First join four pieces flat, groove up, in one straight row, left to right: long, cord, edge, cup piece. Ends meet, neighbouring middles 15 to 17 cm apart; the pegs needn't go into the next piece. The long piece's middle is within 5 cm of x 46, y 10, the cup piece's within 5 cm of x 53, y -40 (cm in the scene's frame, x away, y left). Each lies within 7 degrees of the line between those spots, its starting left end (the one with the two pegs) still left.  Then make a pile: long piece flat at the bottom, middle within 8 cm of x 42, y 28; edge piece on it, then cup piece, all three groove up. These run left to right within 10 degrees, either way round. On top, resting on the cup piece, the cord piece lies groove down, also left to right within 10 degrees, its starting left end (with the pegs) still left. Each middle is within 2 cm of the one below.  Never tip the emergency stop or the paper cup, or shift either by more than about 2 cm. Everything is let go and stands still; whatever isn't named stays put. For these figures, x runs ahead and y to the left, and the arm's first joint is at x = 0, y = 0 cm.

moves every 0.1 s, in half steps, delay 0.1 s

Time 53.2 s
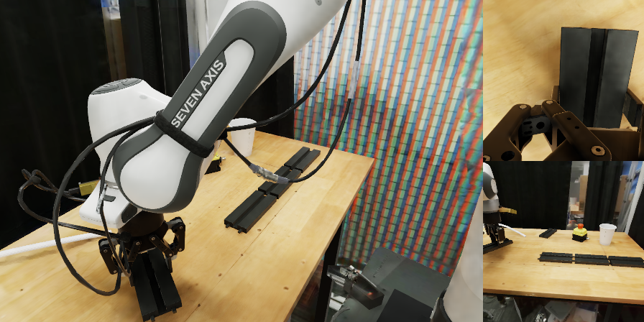C528 R462616362501600499594499534064e554479342

R560496555502584504490
R560496555503584501490
R559496558503584501490
R556496557503584501490
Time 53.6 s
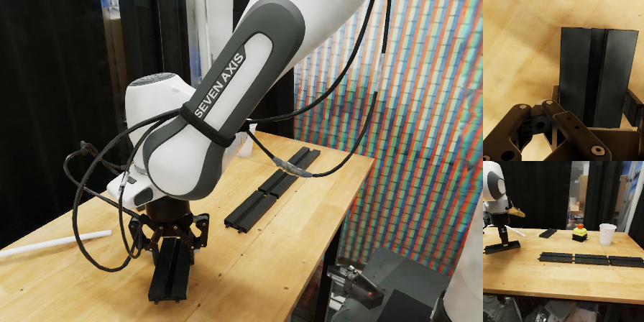C528 R471616370501600499600499498064e558477342

R553500556501582502490
R552506554501580502490
R551520557503560501490
R551534559504540503490
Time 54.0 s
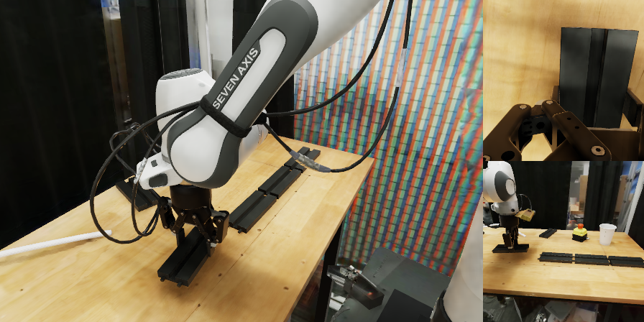C528 R479617379501600498591499458064e562476342

R536542549504522503490
R524544539503512501490
R507534523503506501490
R497524515
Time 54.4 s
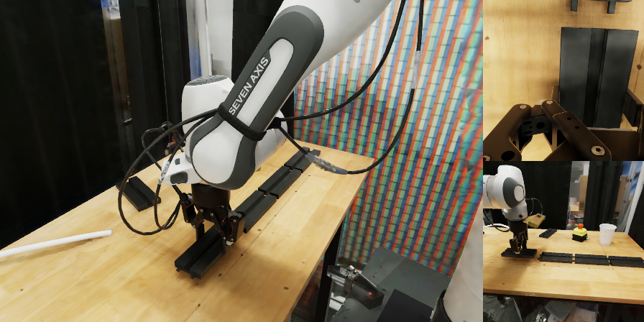C528 R487622386500600499585499447064e562476344

R491516509
R489512510
R491510509
R491510509
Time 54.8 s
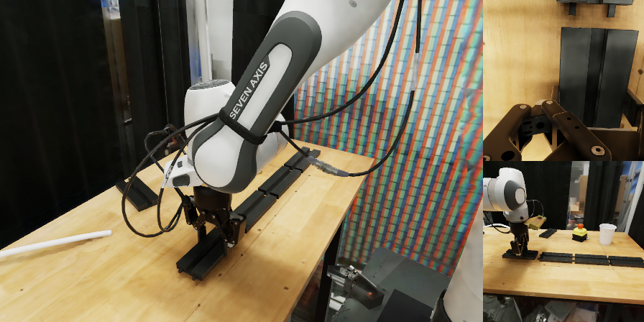C528 R487623386500600499585500447064e561477345

R491510509
R491510509
R491510509
R493510508
R493508508
R492504506
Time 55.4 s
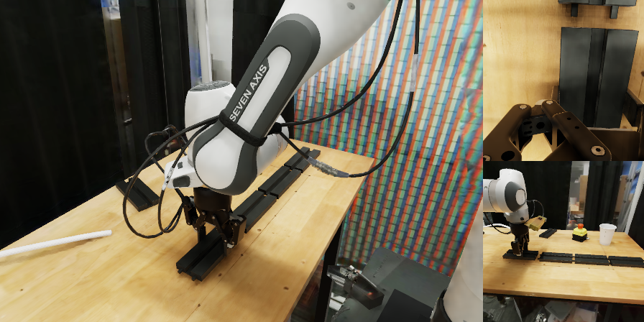C528 R487624386499600500585500447064e561477345

R493500504
R492498502
R492496502
R493496504
R493496504
R493496504
R493496504
R493496504
R495498503
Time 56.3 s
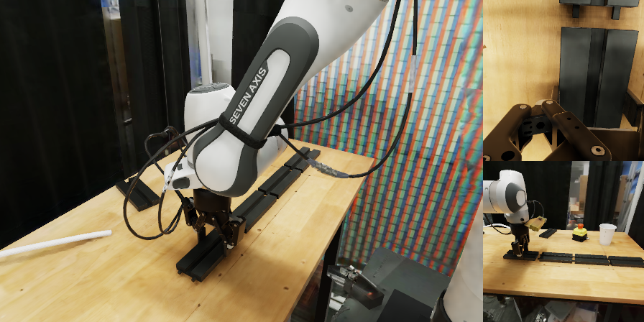C528 R487624387499600500585501447064e560477346

hold
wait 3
R504502503
R506506508
R508504512
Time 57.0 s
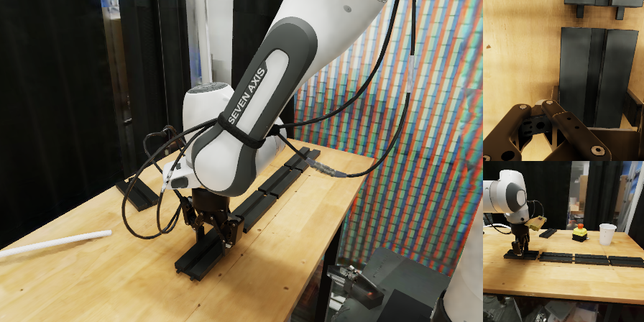C528 R486624387499600500585501447064e560478346

R510504515
R508502512
R505504506
R502504504
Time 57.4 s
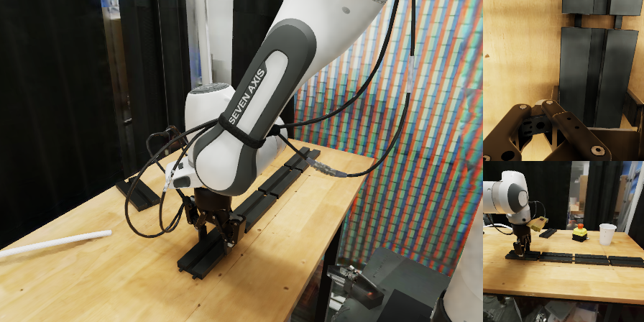C528 R487625389500600500584500446064e560478346

R500506500
R500506500498498501525
R500504500498498501525
R500506500498498501525
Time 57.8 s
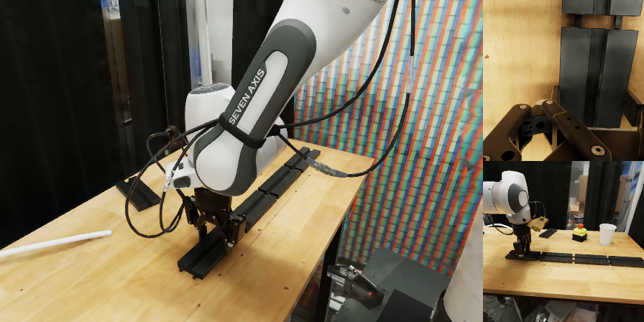C528 R487625389500600500584500446069e560478346

R500504500498498501515
R500472500498498501505
R500440500
R499424494
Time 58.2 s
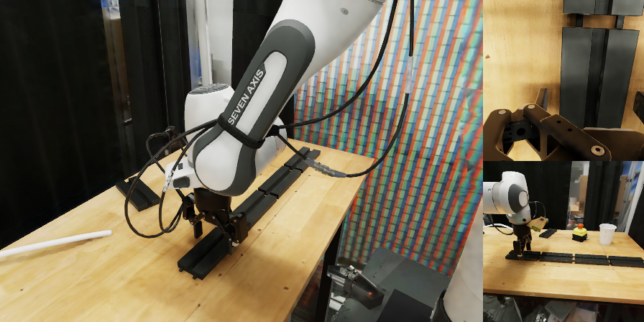C528 R487624389500600500584500446088e560478346

R501414484499500498500
R504434482
R508458480
R511480481
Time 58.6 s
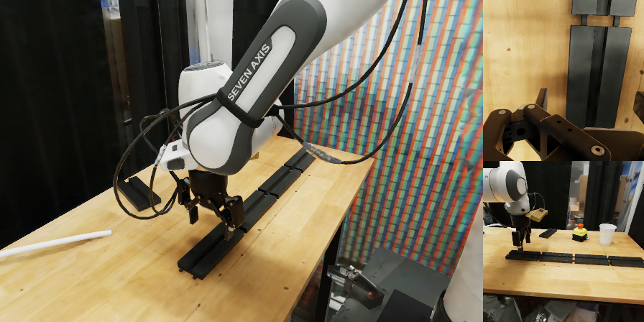C528 R485615390500600502584501446088e564475343

R511492483
R511496483
R511494483
R509494487
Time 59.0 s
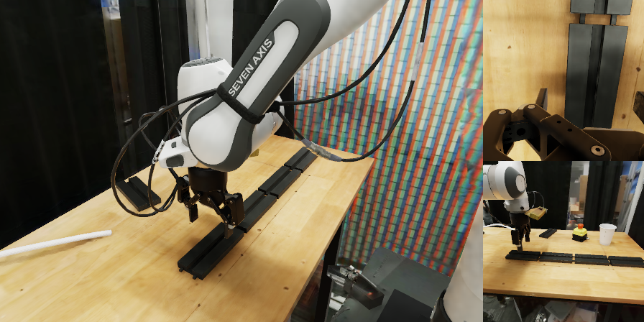C528 R485614389501600501584500446088e565475342

R509494491
R508494494
R508494494
R508494494
R508494494
R508494494
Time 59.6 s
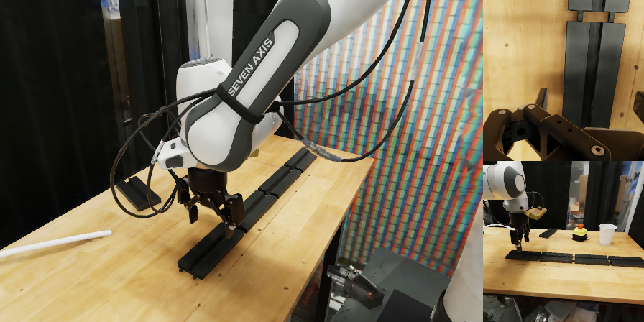C528 R485614388501600501584500446088e566475342

R508494494
R507496496
R505498497
hold
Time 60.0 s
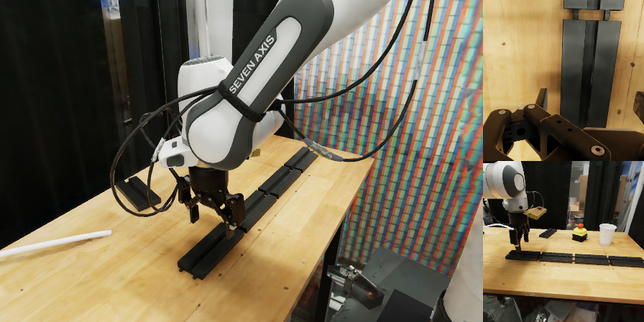C528 R486613387501600500584500445088e566474341

hold
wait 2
R501524502
R501548502
R499564503
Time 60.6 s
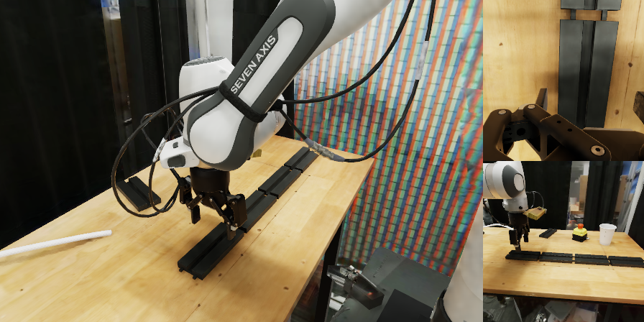C528 R487614387501600500584499445088e566475342

R494576505
R488570508
R488560511
R487542514
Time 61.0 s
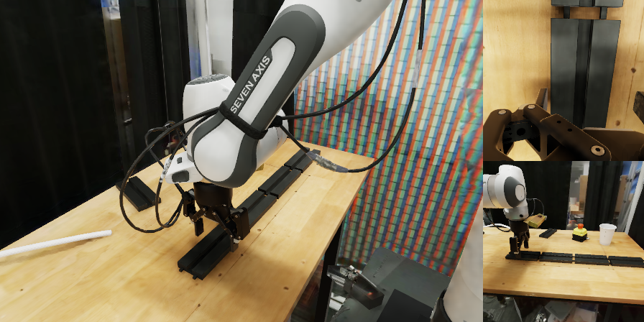C528 R488623386502600499583498445088e562476344

R487526514
R487512514505498502460
R485504514505498502460
R485504514505498502460
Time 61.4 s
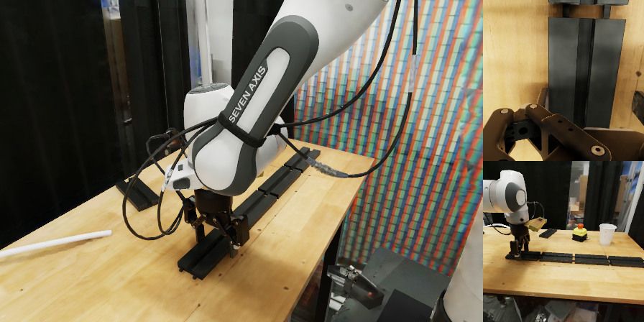C528 R488624386502600498583498445080e561477346

R485504514505498502470
R487482514505498502480
R487462514505498502481
R488450513504500503481
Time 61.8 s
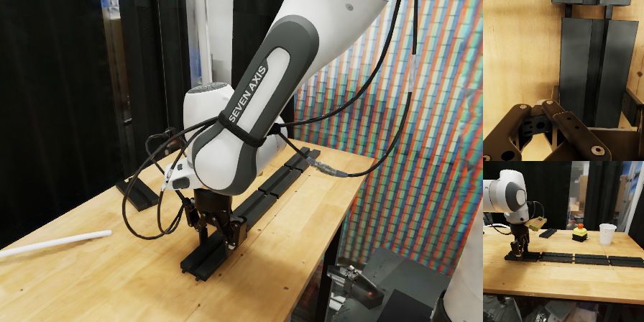C528 R487624386501600499584498445064e561477345

R493444508
R498456505
R499472503
R500486500
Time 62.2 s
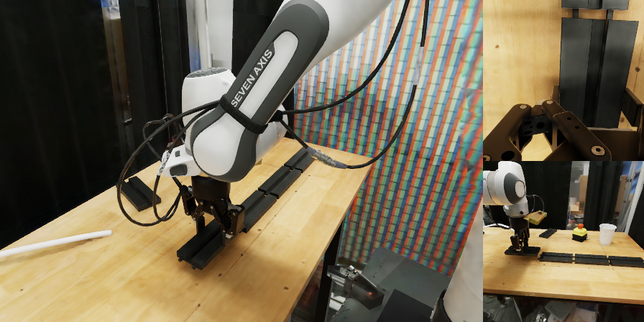C528 R486617387500600501584501445064e564475343

R500496500
hold
hold
R485492472499504498490
R469484444499506498490
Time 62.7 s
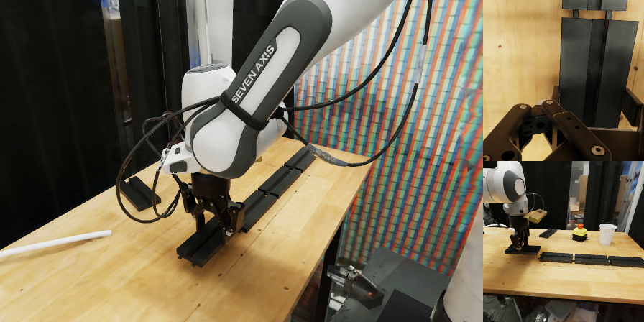C528 R486616387500600501584501445064e565475341

R444478399497510499490
R425472366498514501490
R415480348498516501490
R414490344498518501490
